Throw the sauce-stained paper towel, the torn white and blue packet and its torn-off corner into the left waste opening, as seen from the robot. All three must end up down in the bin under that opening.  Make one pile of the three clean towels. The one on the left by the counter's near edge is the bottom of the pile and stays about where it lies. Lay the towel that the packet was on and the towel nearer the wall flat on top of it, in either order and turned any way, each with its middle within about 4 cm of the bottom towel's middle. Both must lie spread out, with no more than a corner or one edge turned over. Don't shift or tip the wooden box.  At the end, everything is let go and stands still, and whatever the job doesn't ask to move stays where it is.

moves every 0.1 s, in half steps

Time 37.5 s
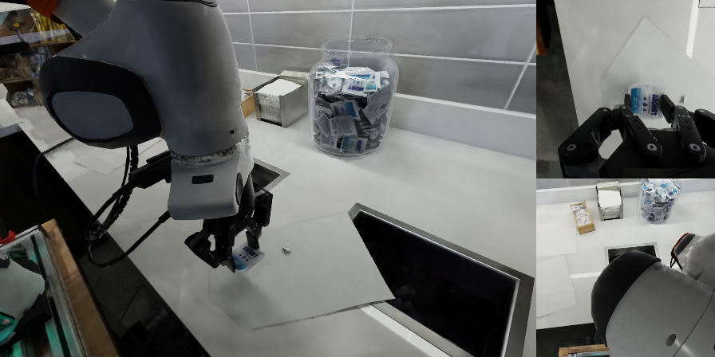C538 R485590311500600500570500571045e392453314

R502496501
R504496499
R506496500
R506496500
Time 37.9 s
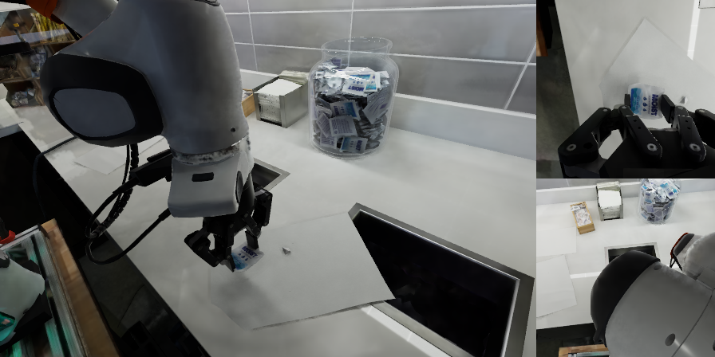C538 R485590311500600500571501571045e392453314

R504498499
hold
hold
hold
R493498525500494500490
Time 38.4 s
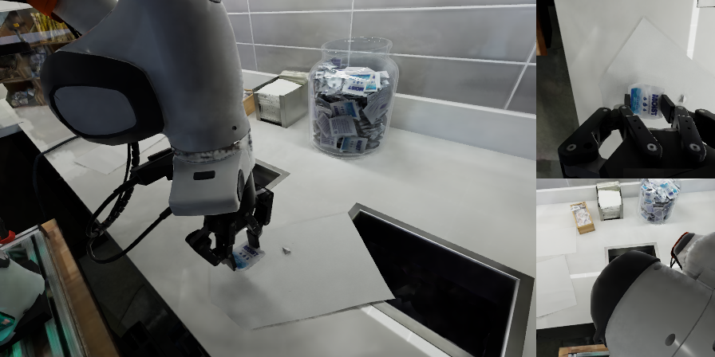C538 R486590311500600500570501571045e391453314

R486496552500488500490
R476494579500482500490
R470494595502478501490
R464494600502478499490
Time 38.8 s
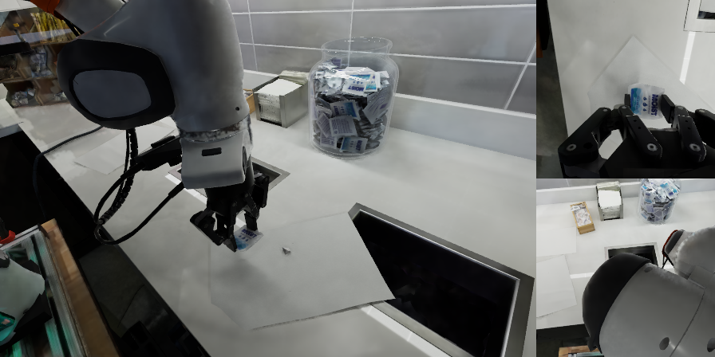C538 R485589319499600499565502576045e390453315

R460496599502478499490
R457498596502478499490
R458498594502478499490
R467500566502484499490
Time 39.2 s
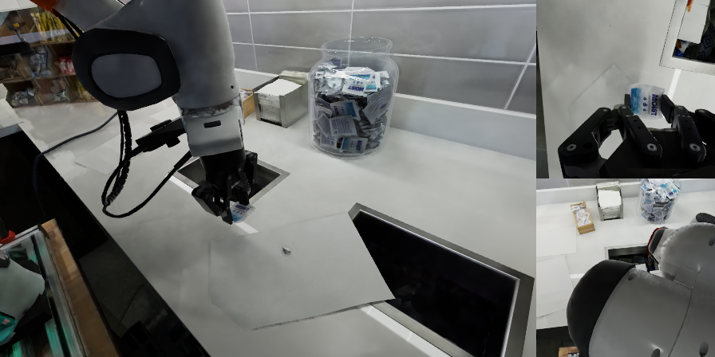C538 R480588336499600499554501584045e388452317

R467502566502484499490
R466504570502482499490
R463504583502480499490
R470504564502484499490
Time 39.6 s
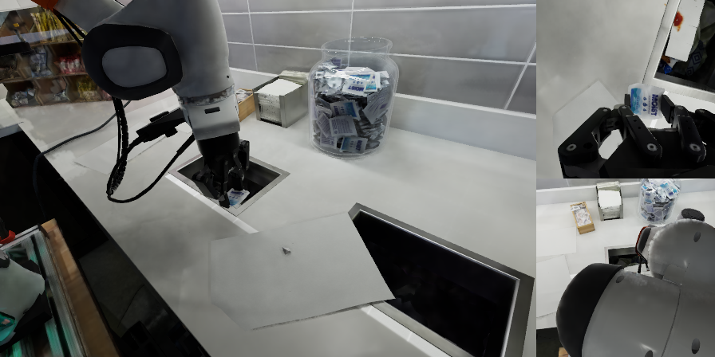C538 R477588347499600499547501588045e387452318

R469506568502484499490
R470508571502482499490
R467510582502480499490
R474510563502484499490
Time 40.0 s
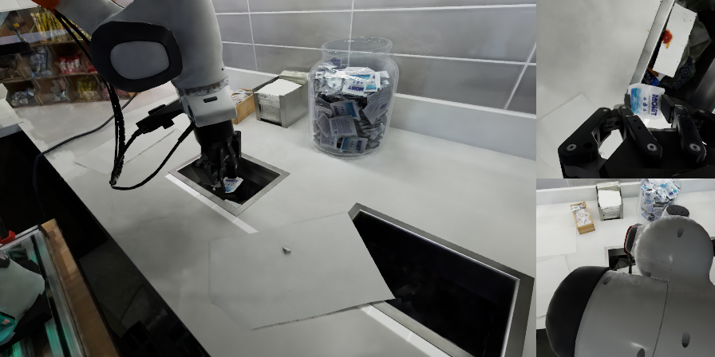C538 R473588357499600499538501592045e386452320

R477512568502484499490
R480516573502482499490
R478518587502480499490
R487518569502484499490
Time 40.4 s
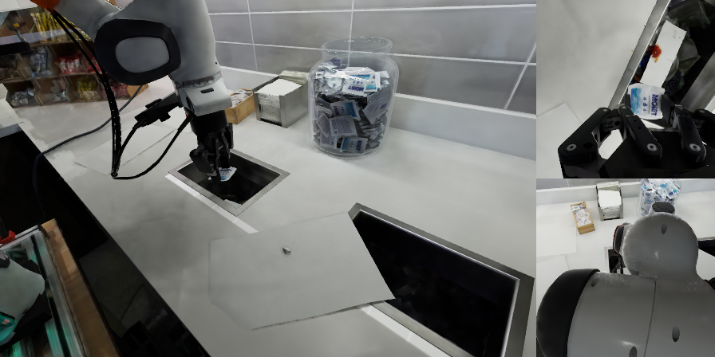C538 R468588367499600499530501595045e385452322

R489524570502484499490
R493526564502486499490
R493526564502486499490
R495526563502486499490
